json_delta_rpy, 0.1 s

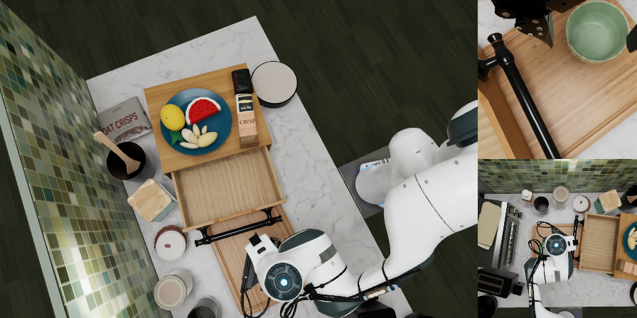R 507 73 149, -1 7 -100, 59 81 5, 89. Camera 551 -66 1127, -9 -21 -97, -92 39 1

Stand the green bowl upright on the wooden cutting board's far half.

{"arm": {"position": {"x": -5.4, "y": 1.1, "z": -5.4}, "rotation": {"roll": -0.2, "pitch": -0.1, "yaw": 0.8}}}
